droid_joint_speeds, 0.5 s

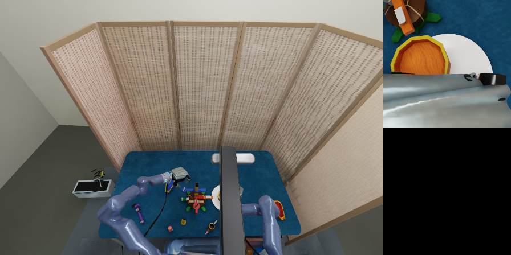R joints 68 -89 19 -92 28 80 -46, 469 -178 87, 7 55 -83, 92 -36 -17, 3, tips -30 91 125, -28 118 126, -28 83 92, -42 84 79, -72 97 93. L joints -62 -53 -19 -84 -38 -28 -253, 429 157 266, -40 -24 -88, 65 -76 -9, 42, tips 18 77 125, 15 140 128, 15 85 84, 29 85 71, 58 99 87. Camera -56 73 1302, 70 4 -72, 5 -100 0

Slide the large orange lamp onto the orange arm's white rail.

[0.08, -0.05, 0.04, -0.02, 0.03, 0.06, 0.00, 1.00, 0.000, 0.000, 0.000, 0.000, 0.000, 0.000, 0.000, 0.000, 0.000, 0.000, 0.000, 0.000, 0.000, 0.000, 0.000, 0.00, 0.00, 0.00, 0.00, 0.00, 0.00, 0.00, 0.48, 0.000, 0.000, 0.000, 0.000, 0.000, 0.000, 0.000, 0.000, 0.000, 0.000, 0.000, 0.000, 0.000, 0.000, 0.000]
